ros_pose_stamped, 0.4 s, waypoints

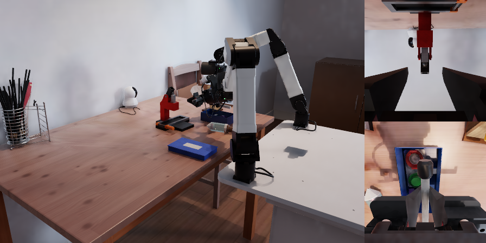R 365 -180 78, 0 2 -100, -2 -100 -2, 12. L 385 15 145, 96 -8 -28, 9 100 0, 47. Camera -343 1109 502, 55 -77 -33, -81 -58 1
right_pose: {position: {x: 0.3650, y: -0.1804, z: 0.0784}, orientation: {x: -1.000, y: 0.011, z: 0.001, w: 0.009}}
right_gripper: {position: 0.0118}
left_pose: {position: {x: 0.3848, y: 0.0145, z: 0.1450}, orientation: {x: 0.035, y: 0.800, z: -0.025, w: 0.598}}
left_gripper: {position: 0.0466}

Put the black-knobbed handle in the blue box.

right_pose: {position: {x: 0.3651, y: -0.1835, z: 0.0633}, orientation: {x: -1.000, y: 0.014, z: 0.002, w: 0.001}}
right_gripper: {position: 0.0000}
left_gripper: {position: 0.0478}
